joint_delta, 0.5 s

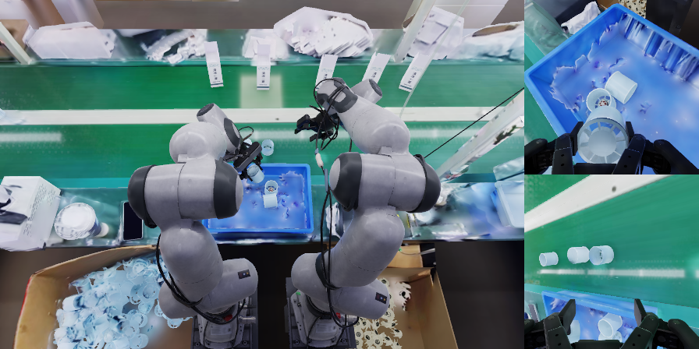R joints -23 18 14 -115 35 125 -25, 595 -147 203, 6 54 -84, -10 -83 -54, 76. L joints 15 11 -18 -132 -30 127 155, 457 49 142, -22 -45 -86, -70 69 -18, 57. Camera -107 46 1220, 46 -2 -89, -2 -100 1

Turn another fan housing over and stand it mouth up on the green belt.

R420535538480706372303499 L609635476683412235499460
